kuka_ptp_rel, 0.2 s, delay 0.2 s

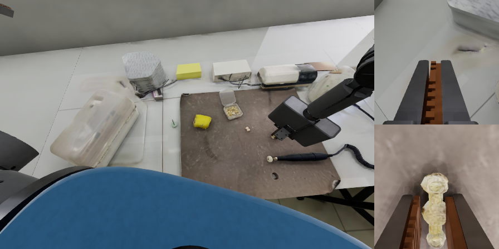R joints 15 58 -90 93 92 -84, 376 -240 27, -1 1 -100, 62 78 0, 10. L joints -81 14 -109 -107 114 -6, 372 481 365, 65 0 -76, -40 -85 -33, 0. Base. Head 15 66. Camera 147 17 486, 39 15 -91, 24 -97 -6

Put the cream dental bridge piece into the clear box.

R: GRIP(0.0)
